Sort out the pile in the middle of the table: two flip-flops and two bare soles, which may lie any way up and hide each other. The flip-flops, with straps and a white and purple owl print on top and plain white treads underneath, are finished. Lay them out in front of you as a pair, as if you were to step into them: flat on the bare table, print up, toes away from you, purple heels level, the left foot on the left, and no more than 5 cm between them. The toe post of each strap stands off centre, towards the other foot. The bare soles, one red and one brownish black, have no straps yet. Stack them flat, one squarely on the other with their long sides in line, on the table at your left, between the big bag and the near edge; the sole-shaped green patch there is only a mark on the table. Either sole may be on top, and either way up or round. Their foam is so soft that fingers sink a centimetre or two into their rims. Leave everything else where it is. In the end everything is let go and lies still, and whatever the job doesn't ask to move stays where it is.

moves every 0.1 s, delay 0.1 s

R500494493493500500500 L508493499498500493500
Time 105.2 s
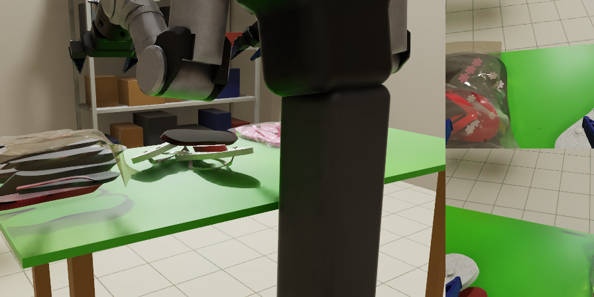C513 R513515606439557555567501574104e587512531 L429518542461559571588502547103e483512450

R500487486485500500500 L517485498496500486500
R500481489484500500500e492487545 L515479500497500485500e461488519
R500484491485500499500e497484545 L512482500497500485500e459485514
R502489493485500498500 L509487498495500486500
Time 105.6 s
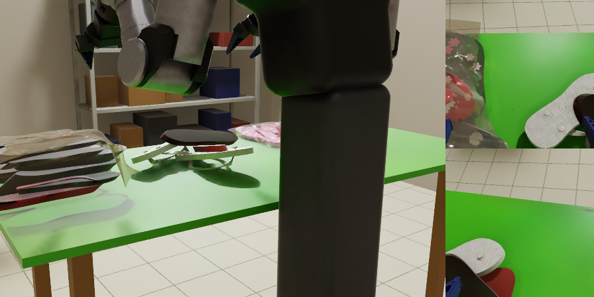C513 R513511600439567541567516573104e584508543 L436513541474569567587486548103e473509456

R500489492483500499500 L510487500495500485500
R502489493483501498500e528467549 L510487500495500484500e445468489
R502490492484500497500 L508489497494500486500e452467489
R501491491484500498500 L510489498494499486500
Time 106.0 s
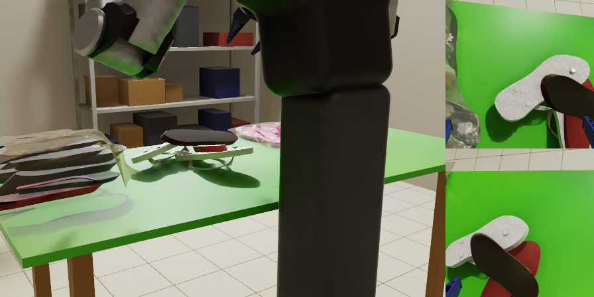C513 R513506596440577523567533566104e590497562 L441508541493578562581469549103e456500458

R500490490484501498500 L511488499494499485500
R500487488484501497500e508471525 L514485499494500485500e472470501
R500486485484500497500e506471523 L516483498493499485500e474469501
R501492493491500498500 L508490499496499492500
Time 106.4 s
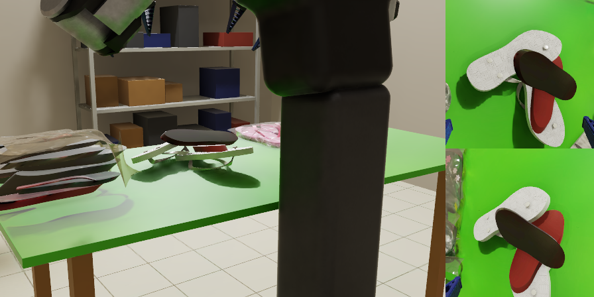C513 R513501590443582503569546556104e593487572 L448503540511583555572455553103e445489457

L500497500
hold
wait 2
L508510507497496499500
L516521514495491497500
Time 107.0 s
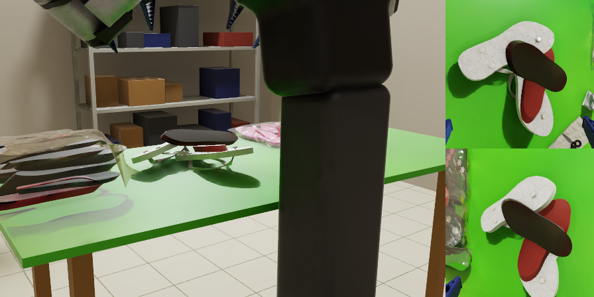C513 R513500589443582499569548554104e593484574 L449502540513584553569454556103e442485458

L522524517494489496500e501500509
L521523515493487496500e498495509
L517521513492486497500
L517520514493486497500
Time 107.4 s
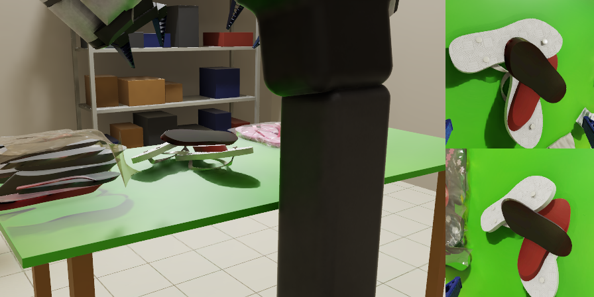C513 R513500589444583499569548554104e593484574 L457511546509588547553456572103e443486463

L517519513494486497500e501496516
L517519512494486497500e499492515
L514518512493485498500
L516518513494485497500
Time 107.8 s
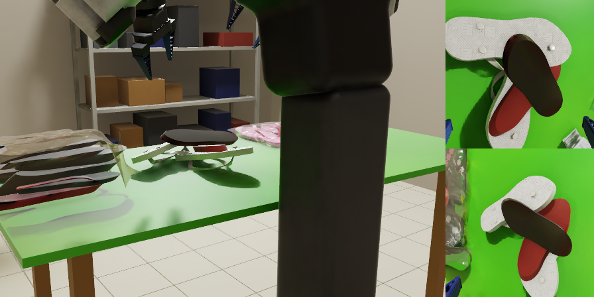C513 R513500589444583499569548554104e593484574 L463519551503592540533462586103e444485470

L516518513494485498500e506496521
L516519512494485499500e504493521
L515520513495485500500
L516519513496487499500
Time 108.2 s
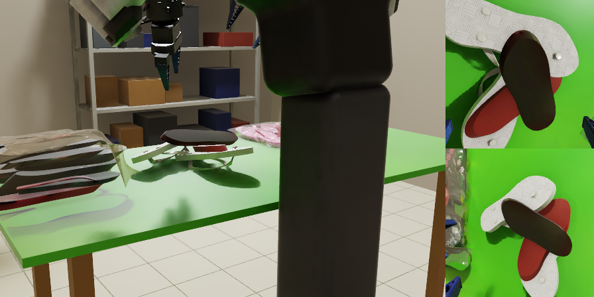C513 R513500589444583499569548553104e593484574 L469527557497595532510469594103e448484479

L512513509497492499500e504493514
L509510507497494500500e498489511
L505510507498494501500
L508509507499495500500
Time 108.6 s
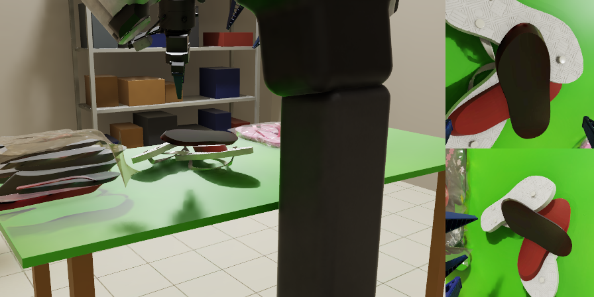C513 R513500589444583499569548553104e593484574 L474533560494596527497473596103e451483485

L507507505499496500500
L505505505e496489507
L504505504499498500500e493486506
L500504503
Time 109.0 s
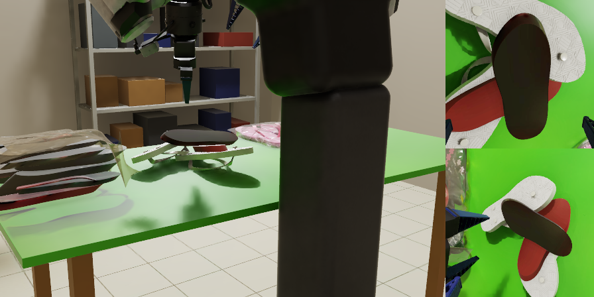C513 R513500589444583499569548553104e593484574 L477536562494596526492474596103e452482488

L503504503499498500500
L504503503500497500500
L504503503e499492505
L503503502e496489505
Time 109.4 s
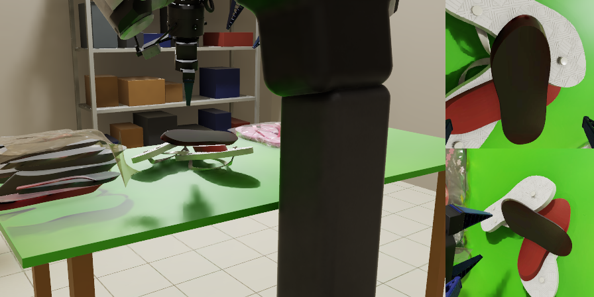C513 R513500589444583499569548553104e593484574 L478538563493597525488475596103e452480489

L498500502
hold
hold
hold
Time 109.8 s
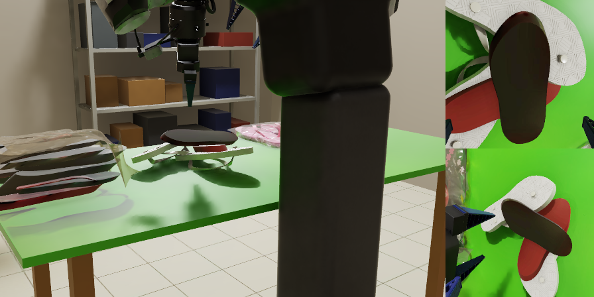C513 R513500589444583499569548553104e593484574 L478538564492597525489475596103e451478490

hold
L498514504499499500500
L496529508
L498531507
L497531506499499501500
L497533508
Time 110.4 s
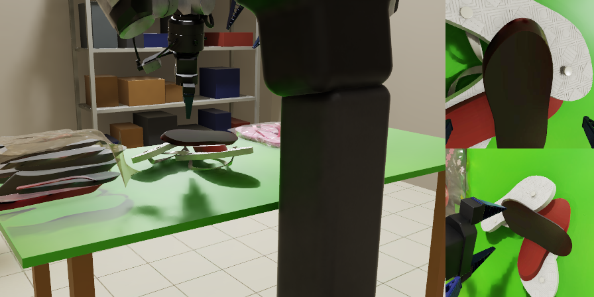C513 R513500589444583499569548553104e593484574 L477548567491597524487475596103e454481491

L498533506
L498529505
L498528505
L499523504
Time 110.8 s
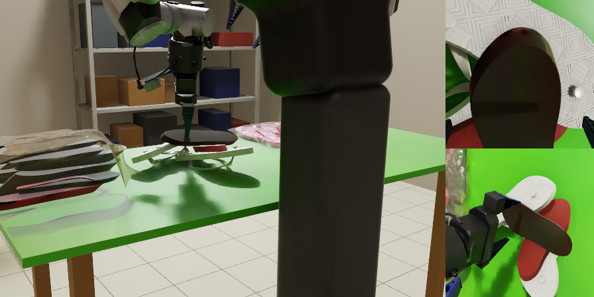C513 R513500589444583499569548553104e593484574 L475560571491597524487475596103e458484492

L499517502
L500509501500500500460
L501504499500500500460
L502501500500500500460
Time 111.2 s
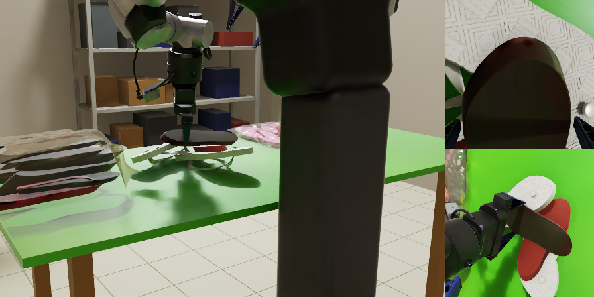C513 R513500589444583499569548553104e593484574 L475565572491597524487475596081e460486493

L502500500500500500460
L502500500500500500471
L502500500500500500475
L502500500500501500475
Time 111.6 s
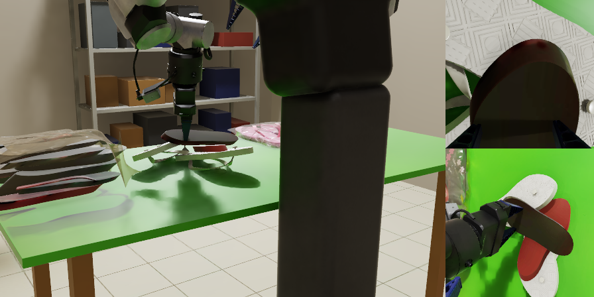C513 R513500589444583499570548553104e593484574 L475566572490597524486475596055e460486493

L502500500500501500475
L502491500
L502482500
L500471502
L501466502
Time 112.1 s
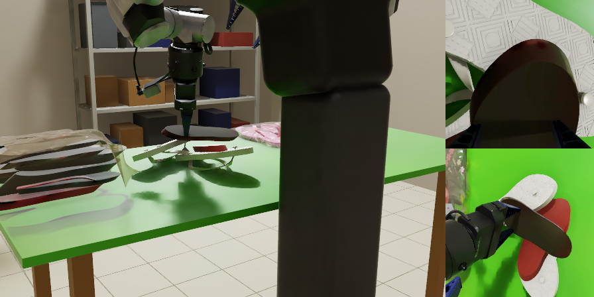C513 R513500589444583499570548553104e593484574 L475561571490597523487476596055e459484493

L501461503
L501460502
L500475502e498496502
L501492502e502502500
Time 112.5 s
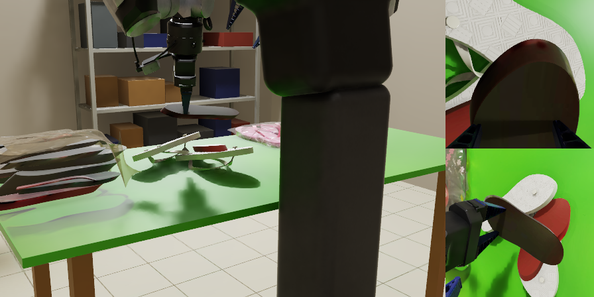C513 R513500589444583499570548553104e593484574 L475547571490597524487475596055e456480494

L503501499
L502500500
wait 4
L496496487499499499490
L490493473
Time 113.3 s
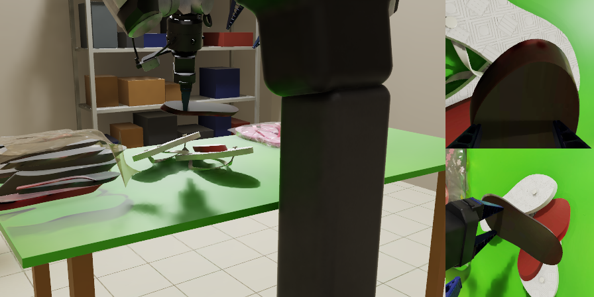C513 R513500589444583499570548553104e593484574 L475545571491597524487475596055e455480493

L489494478
L491494478499498499490
L488492472499497498490
L485491468
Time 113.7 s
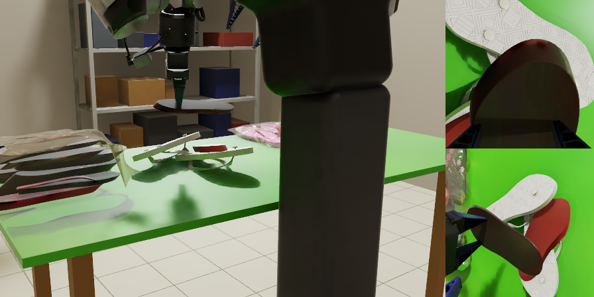C513 R513500589444583499570548553104e593484574 L470543560491597522484477596055e449480486

L492494481
L492495481499498499490e486491485
L489493473498497498490e482487478
L484491469499497500490
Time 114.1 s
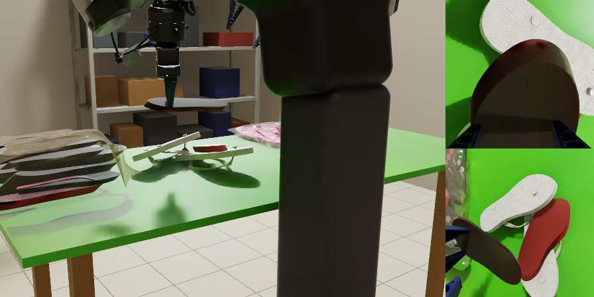C513 R513500589444583499570548553104e593484574 L466540550493598520481479596055e443479477

L492494481
L492496480499498499490
L488495472498497498490
L484495467498496499490e485484469
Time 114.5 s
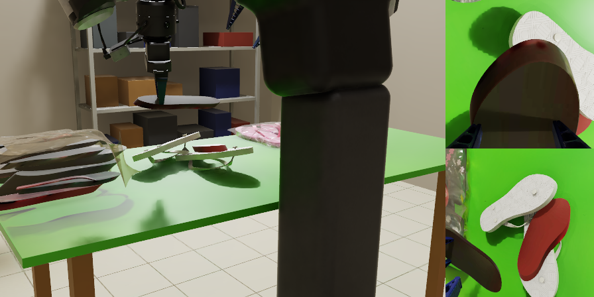C513 R513500589444583499570548553104e593484574 L462537540494598518478481596055e438476468

L491497481e489485482
L491499480499498500490
L489499472499497498490
L485499467498496498490
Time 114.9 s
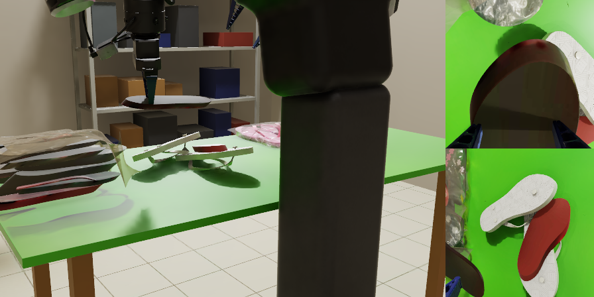C513 R513500589444583499570548553104e593484574 L457536529494598516473483595055e434471459

L492499480
L492501480499498500490
L488502472499497499490
L485503466498496499490
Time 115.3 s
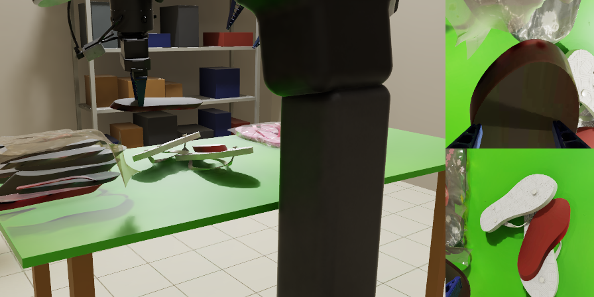C513 R513500589444583499570548553104e593484574 L453536519495599514469485594055e432467448

L492502480498497499490
L492504480498497499490
L488505473499497499490
L485506466498496499490
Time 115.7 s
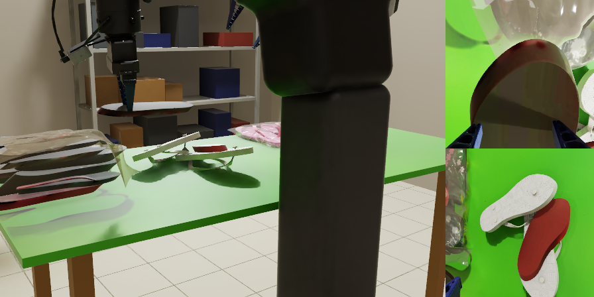C513 R513500589444583499570548553104e593484574 L448538509496599512465488593055e432462438

L492504479498497499490
L491505480498498499490
L488507474498497499490
L485509466497495499490
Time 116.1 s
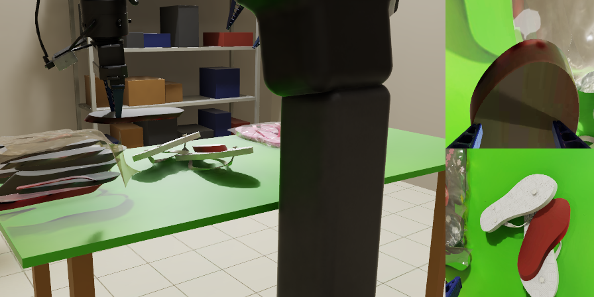C513 R513500589444583499570548553104e593484574 L444540499498600509461491592055e433456429

L492506479499497499490
L490507479498497500490
L488509473498497499490e506486485
L485512467497496499490
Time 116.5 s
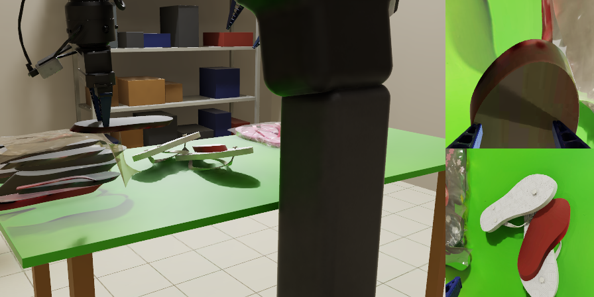C513 R513500589444583499570548553104e593484574 L440543488499600507457493590055e435449422

L491507480498497500490
L491509481499497500490
L489514476499497499490
L486518467497496499490
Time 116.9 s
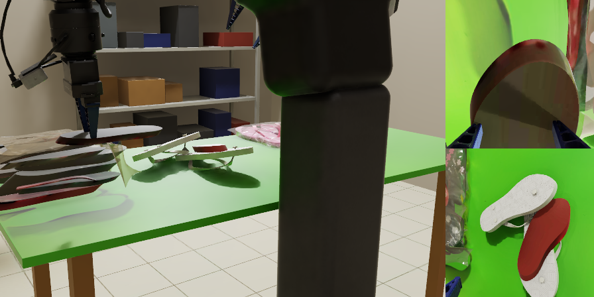C513 R513500589444583499570548553104e593484574 L436547479500600505453495588055e437444418

L492511480498497499490
L493515483498498500490
L491523481498498500490
L492529476497496499490
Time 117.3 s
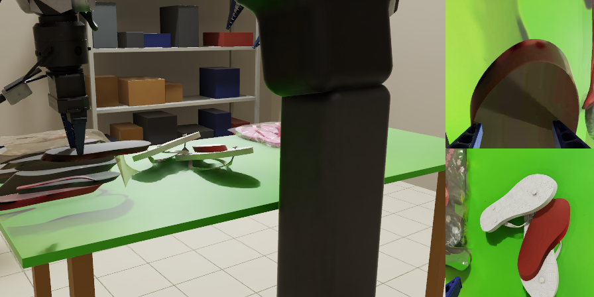C513 R513500589444583499570548553104e593484574 L432554471500600503450498587055e438443416

L494532485498496499490
L498535492499497499490
L499533496499498499490
L498520497
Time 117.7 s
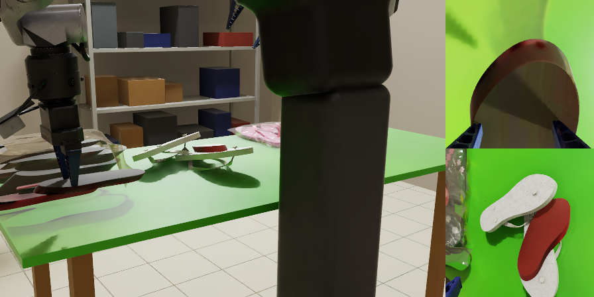C513 R513500589444583499570548553104e593484574 L430567465502600500446501584055e439454415

L498516499
L498518500
L501517500499499500490
L499513500
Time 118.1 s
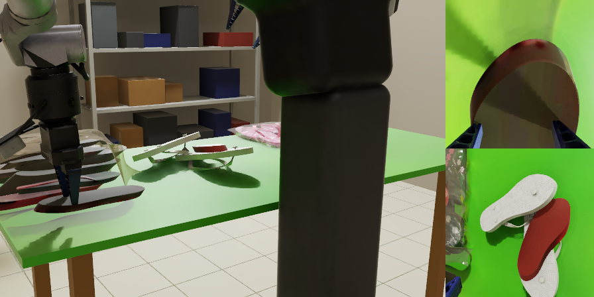C513 R513500589444583499570548553104e593484574 L430575465502600499446501584055e441461416

L499511500
L499509500e504511499
L500507501
L500506499
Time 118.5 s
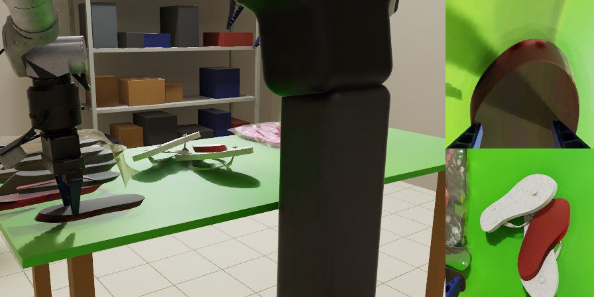C513 R513500589444583499570548553104e593484574 L430579465502600499446502584055e442466416

L499506498
L500506499
L500506500
L500503501
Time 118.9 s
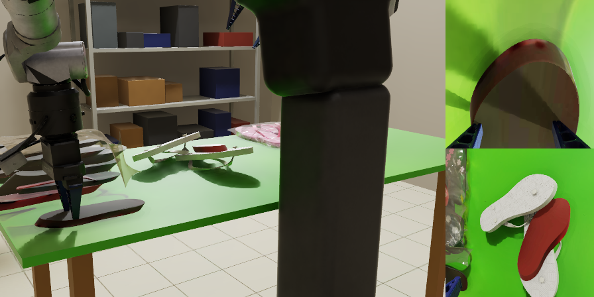C513 R513500589444583499570548553104e593484574 L430581464502600499445502584055e442468417

hold
hold
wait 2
L499500501500499500540
L500500500500499500540
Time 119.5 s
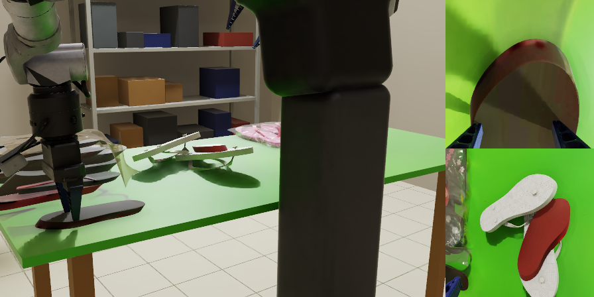C513 R513500589444583499570548553104e593484574 L430582465502600499445502584059e442469417

L500501500500500499540
L500501499500500499521
L500500499500500500507
hold
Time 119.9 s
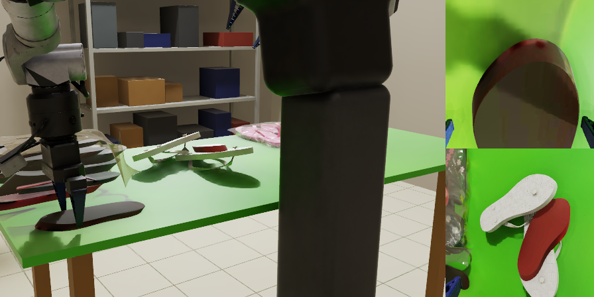C513 R513500589444583499570548553104e593484574 L429582465502600499445502584102e442468417

hold
hold
L499482499
L499464500
L498454502
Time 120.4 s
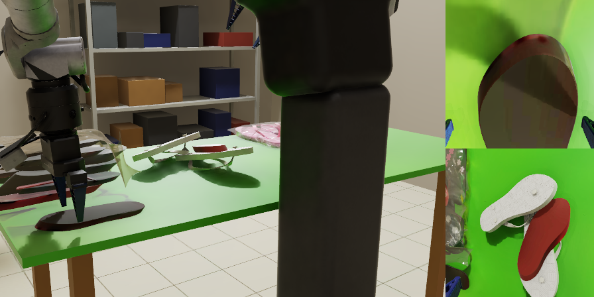C513 R513500589444583499570548553104e593484574 L429577465502600499445502583102e441464416

L500452501
L500450500
L500450500
L500472500
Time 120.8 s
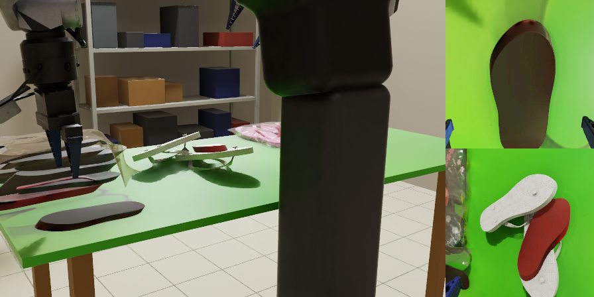C513 R513500589444583499570548553104e593484574 L429556465502600499445502583102e439447415

L500493500e501496498
L502501499
hold
hold
